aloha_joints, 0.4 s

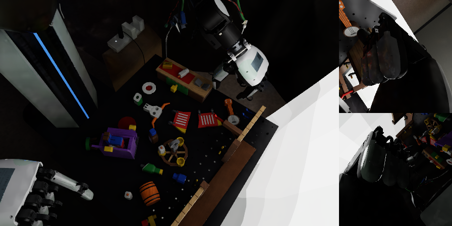R joints -7 -20 55 -79 29 6, 425 -279 214, 8 56 -82, -82 -43 -38, 95, tips 34 132 70, 35 10 80, 24 75 5, 40 72 -8, 55 71 -20. L joints 13 -67 80 50 40 -7, 537 211 78, -8 -44 -89, 96 21 -19, 58, tips 16 -113 82, 16 -30 85, 14 -73 18, 31 -74 7, 48 -74 -3. Camera 628 -214 665, -28 38 -88, 80 59 0
[0.226, -1.171, 1.389, 0.876, 0.703, -0.123, 0.61, 0.016, -0.113, 0.082, 0.016, -0.030, 0.085, 0.014, -0.073, 0.018, 0.031, -0.074, 0.007, 0.048, -0.074, -0.003, -0.127, -0.349, 0.957, -1.372, 0.502, 0.098, 1.00, 0.034, 0.132, 0.070, 0.035, 0.010, 0.080, 0.024, 0.075, 0.005, 0.040, 0.072, -0.008, 0.055, 0.071, -0.020]

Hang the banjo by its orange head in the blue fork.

[0.255, -1.274, 1.408, 1.041, 0.994, -0.392, 0.43, 0.017, -0.107, 0.082, 0.017, -0.035, 0.085, 0.014, -0.073, 0.018, 0.031, -0.074, 0.007, 0.048, -0.074, -0.003, -0.123, -0.349, 0.957, -1.376, 0.503, 0.098, 1.00, 0.034, 0.132, 0.070, 0.035, 0.010, 0.080, 0.024, 0.075, 0.005, 0.040, 0.072, -0.008, 0.055, 0.071, -0.020]
